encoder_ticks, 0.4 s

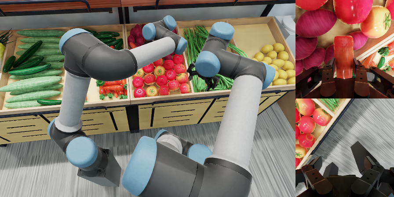R joints -204 -116 117 -89 -91 17, 323 -251 894, -4 0 -100, -66 -75 2, 85. L joints -218 -57 75 -90 -59 72, 659 58 770, 11 57 -82, -91 38 14, 34. Camera -171 -18 1539, 53 1 -85, 5 -100 2
-278,727,3380,1035,1014,2241,85,-437,1400,2902,1023,1375,2866,34

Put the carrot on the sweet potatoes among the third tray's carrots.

-278,727,3380,1035,1014,2241,85,-424,1374,2936,1006,1375,2895,15
